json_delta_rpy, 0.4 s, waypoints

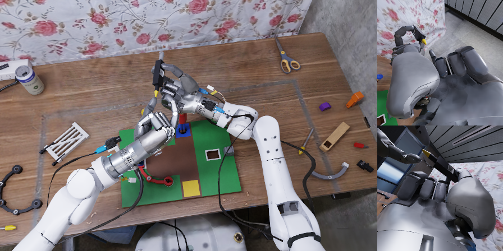R 620 27 393, 7 50 86, -25 -83 50, 16, tips -65 -152 223, -62 -177 225, -24 -140 128, -9 -151 127, 10 -155 115. L 530 38 377, 95 -12 28, -25 -84 49, 30, tips -67 153 208, -66 191 208, -31 151 116, -11 156 108, 6 158 101. Camera 112 38 1037, 45 -8 -89, -17 -98 0

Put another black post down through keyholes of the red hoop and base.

{"right": {"position": {"x": 0.3, "y": -0.3, "z": 1.0}, "rotation": {"roll": 0.0, "pitch": -0.1, "yaw": 0.0}, "grip": 0.00, "index": {"index_x": 0.0, "index_y": -0.1, "index_z": 0.0}}, "left": {"position": {"x": 48.0, "y": -2.5, "z": 13.0}, "rotation": {"roll": 0.0, "pitch": -0.4, "yaw": 0.4}, "grip": 0.34, "thumb": {"thumb_x": 0.0, "thumb_y": 0.1, "thumb_z": 0.0}, "index": {"index_x": 0.3, "index_y": -0.8, "index_z": -0.2}, "ring": {"ring_x": 0.0, "ring_y": 0.0, "ring_z": -0.1}}}
